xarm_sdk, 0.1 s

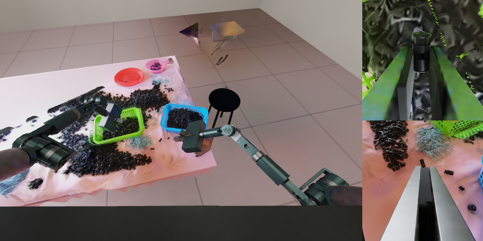R 515 21 194, 20 76 -61, 97 -25 0, 0. L 694 383 72, 20 -24 -95, -94 24 -26, 10. Base. Camera 109 1 911, 59 0 -80, 0 -100 0
right.set_servo_cartesian([514.9, 21.2, 194.2, 179.5, -52.1, 76.1])
right.set_gripper_position(0)
left.set_servo_cartesian([694.4, 383.2, 72.2, -164.9, -10.0, -107.2])
left.set_gripper_position(104)
base.move(0.0, 0.0, 0.0)

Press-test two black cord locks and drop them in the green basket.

right.set_servo_cartesian([514.9, 21.1, 193.9, 179.7, -52.2, 76.0])
left.set_servo_cartesian([694.4, 383.2, 72.2, -165.0, -10.0, -107.2])
left.set_gripper_position(27)
